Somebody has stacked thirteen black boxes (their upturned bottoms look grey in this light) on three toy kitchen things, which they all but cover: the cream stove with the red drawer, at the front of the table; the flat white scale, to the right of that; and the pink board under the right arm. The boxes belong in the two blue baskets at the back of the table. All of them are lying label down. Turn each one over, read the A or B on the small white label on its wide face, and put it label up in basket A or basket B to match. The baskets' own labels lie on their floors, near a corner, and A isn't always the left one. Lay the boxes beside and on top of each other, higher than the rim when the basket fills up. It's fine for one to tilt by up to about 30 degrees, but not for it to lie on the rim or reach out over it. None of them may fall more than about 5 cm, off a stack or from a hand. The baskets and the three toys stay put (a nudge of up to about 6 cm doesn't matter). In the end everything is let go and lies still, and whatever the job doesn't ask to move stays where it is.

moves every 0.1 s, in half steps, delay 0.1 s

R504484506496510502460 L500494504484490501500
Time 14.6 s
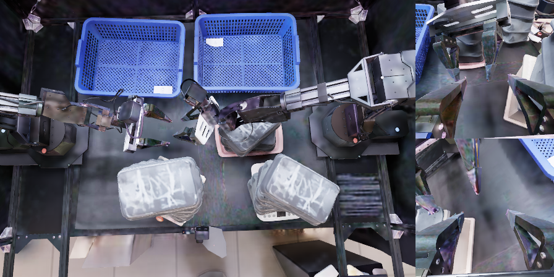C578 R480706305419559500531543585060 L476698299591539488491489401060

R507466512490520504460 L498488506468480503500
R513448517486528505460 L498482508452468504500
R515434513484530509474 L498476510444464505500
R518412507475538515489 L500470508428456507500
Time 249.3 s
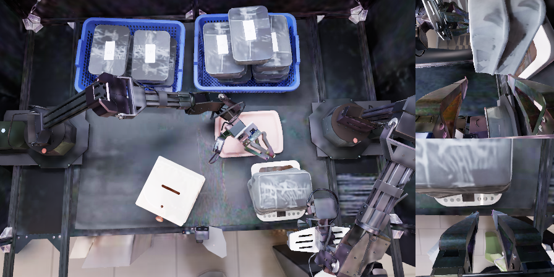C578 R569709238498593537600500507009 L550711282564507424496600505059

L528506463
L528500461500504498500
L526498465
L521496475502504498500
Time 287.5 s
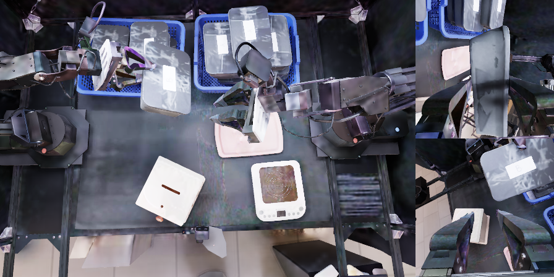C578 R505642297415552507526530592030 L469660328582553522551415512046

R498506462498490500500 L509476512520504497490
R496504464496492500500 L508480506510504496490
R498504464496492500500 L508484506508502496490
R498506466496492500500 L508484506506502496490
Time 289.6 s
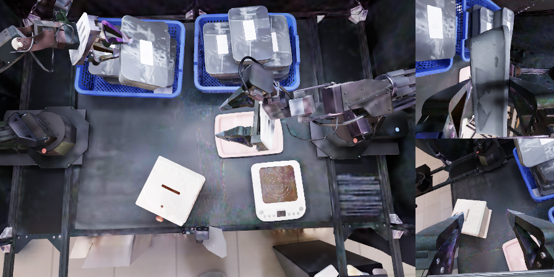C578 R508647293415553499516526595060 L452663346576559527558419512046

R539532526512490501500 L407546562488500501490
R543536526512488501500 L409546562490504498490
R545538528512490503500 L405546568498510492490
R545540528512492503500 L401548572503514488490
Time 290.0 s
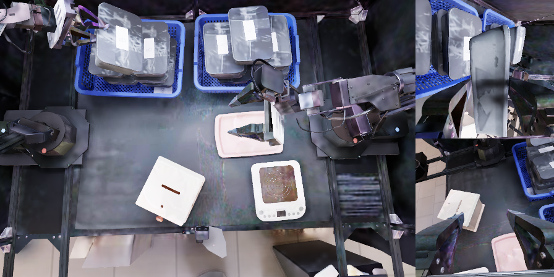C578 R515653297415553497508519598060 L434670360575561526560421511046

R543540526512492503500 L407554566507516484490
R543540526512492503500 L417554558513518483490
R539538526510494502500 L456560534507512484490
R537538524508496502500 L491564512503506488490
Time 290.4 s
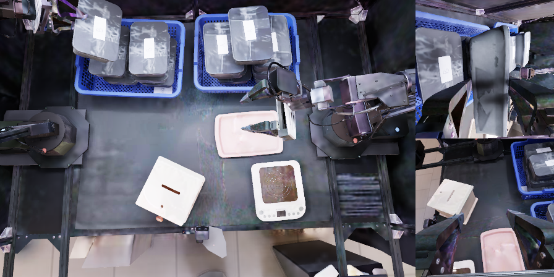C578 R522659300414552496502511599060 L417680374580555524557418498046

R533536523508496500500 L518568495498504492490
R531532521508496500500 L525566489496502494490
R529530519506498500500 L525552487494502494490
R525528517504500502500 L523540485494502494490
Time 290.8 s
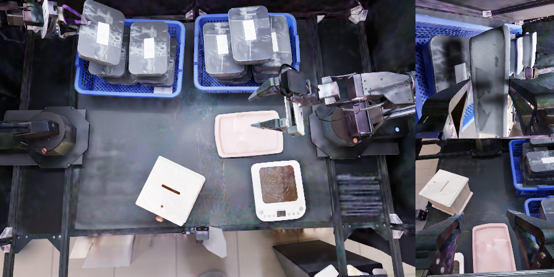C578 R528664304414551496498505600060 L416692376582553523555417496046

R521528515504500500500 L517528489496500496490
R519526515504500500500 L517520489
R515520513 L517512487496502496490
R511518513502502500500 L513506487496502494490
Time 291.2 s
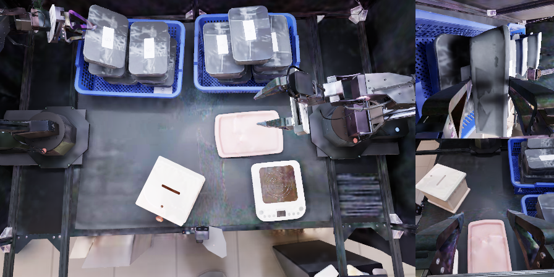C578 R532668305413550496496502600060 L418697376581553524555417496046

R510516510 L511502486496502494514
R510518508502502498500 L511500486496502496514
R506512508 L511500484496502496512
R502510506 L511500484
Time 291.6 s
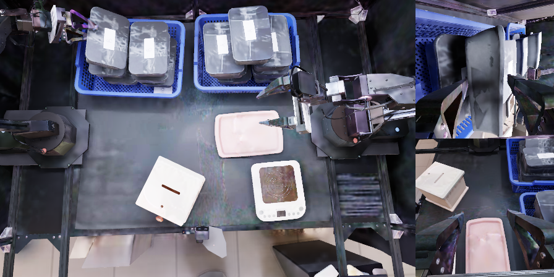C578 R534670306413549497497501600060 L418697376582553523555417496058

R502510506 L495498488
R502506506 L478496493
R500508506 L456488498
R500508506 L440480503
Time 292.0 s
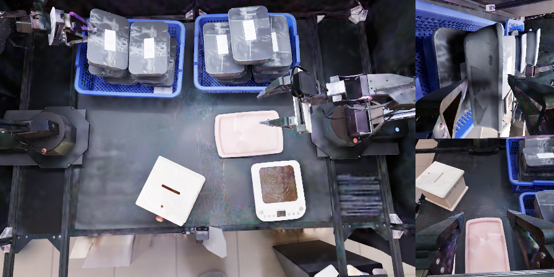C578 R534670306413549497497501600060 L417697374583552521553416497059

R500506504 L446458508
R500506502 L456440508
R500504502 L470442503
L476450503
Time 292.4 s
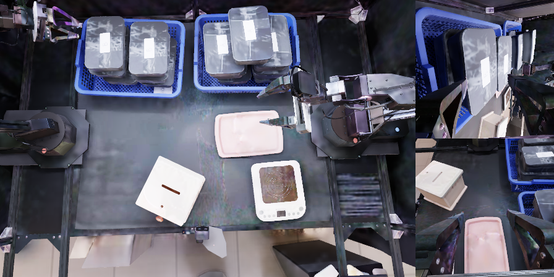C578 R534670307413550497497501600060 L409690374583552521553415498059

L484470505
L490484506
L494492506
L494494506
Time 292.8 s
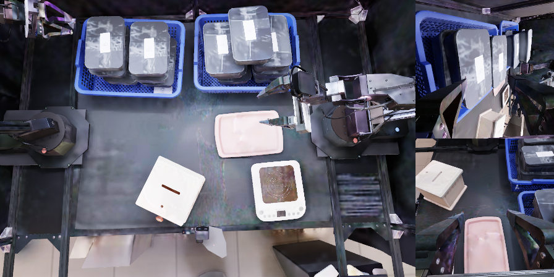C578 R534670307413550497497501600060 L407686374583552521553415497059

L494496504
L498496502
hold
hold
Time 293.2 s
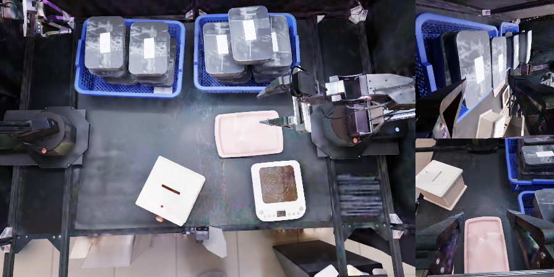C578 R534670307413550497497501600060 L406685374583552521554416497059

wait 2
L511498486502502506500
L525498471506504510500
L551498438513512521500
L574498413519518529500
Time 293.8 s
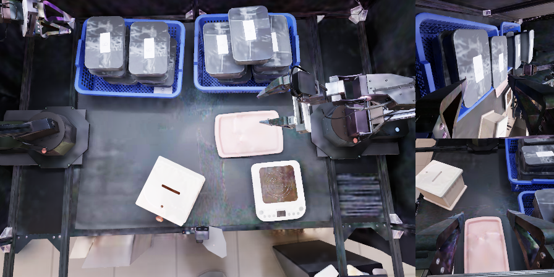C578 R534670307413550497497501600060 L408684372580555523558418494059

L587494394529526533500
L591494384535534534500
L585496388537540528500
L577498397539542522500
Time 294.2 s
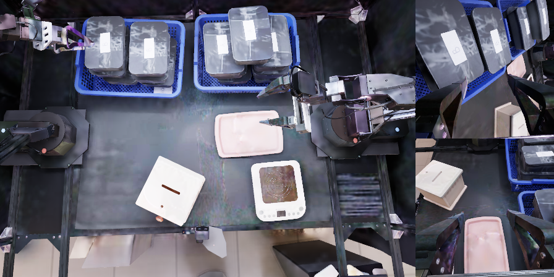C578 R534670307413550497497501600060 L423681354572565522569434470059

L568496407539542516500
L564496413538544512500
L562494417538546508500
L560494421538546504500
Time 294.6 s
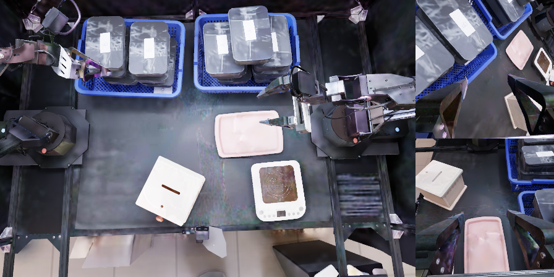C578 R534670307413550497497501600060 L436677336573566520561451438059

L560494421540548500500
L562494421542550498500
L564492421546552494500
L564490419548552492500
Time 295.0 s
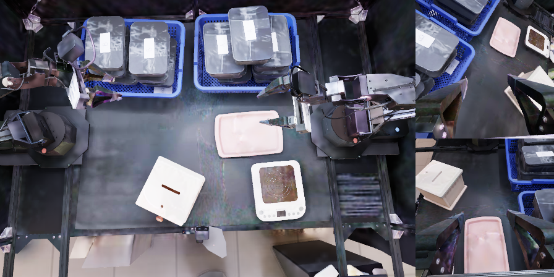C578 R534670307413550497497501600060 L446674321579560513538469413059

L557492424544546490500
L553498430540542492500
L542502450534532494500
L534504459528524495500
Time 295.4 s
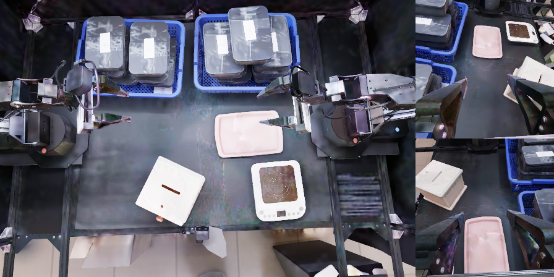C578 R534670307413550497497501600060 L455670308586552504511491401059

L521506477516514497500
L513508489508508500500
L508512498
L506512498
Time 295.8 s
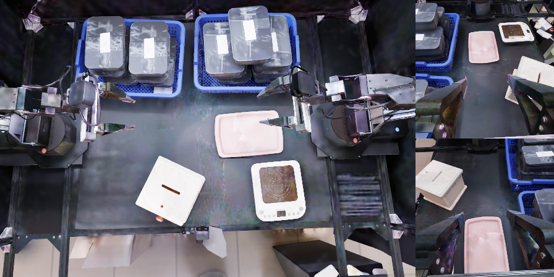C578 R534670307413550497497501600060 L458669304587549502503499400059

L506512500
L506512500
L504510498
L502508500
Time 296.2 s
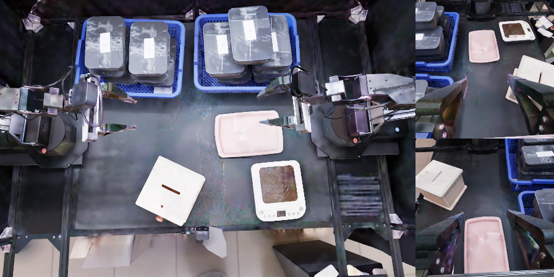C578 R534670307413550497497501600060 L459670304587550502502500400059

L500504498
hold
hold
hold
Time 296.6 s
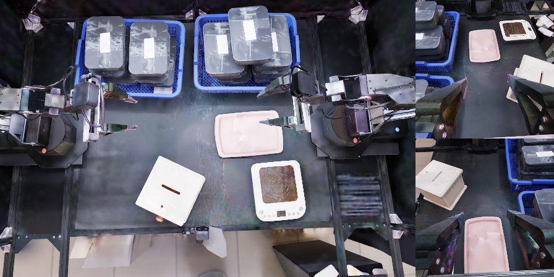C578 R534670307413550497497501600060 L459671305587550502503500400059

hold
hold
hold
hold
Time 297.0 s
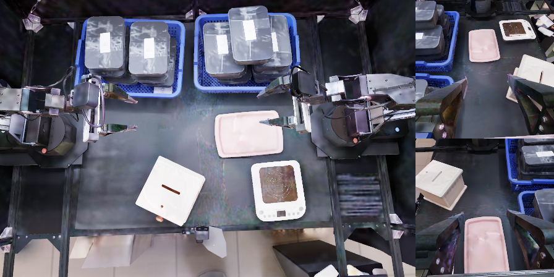C578 R534670307413550497497501600060 L459671304587550502502500400059

hold
hold
hold
hold
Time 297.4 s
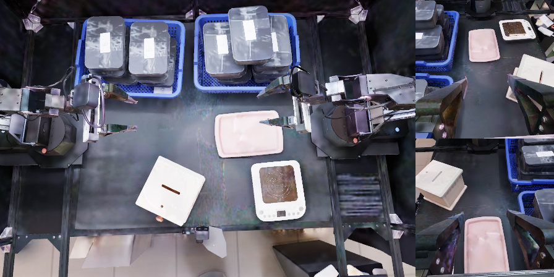C578 R534670307413550497497501600060 L459671304587550502502500400059

hold
hold
hold
hold
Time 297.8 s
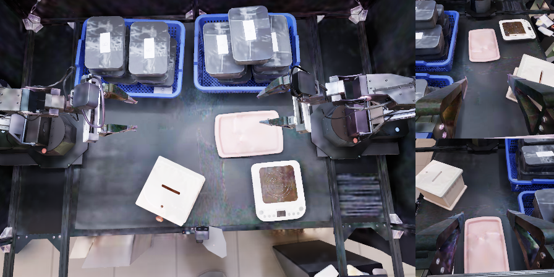C578 R534670307413550497497501600060 L459671304586550502502500400059

done
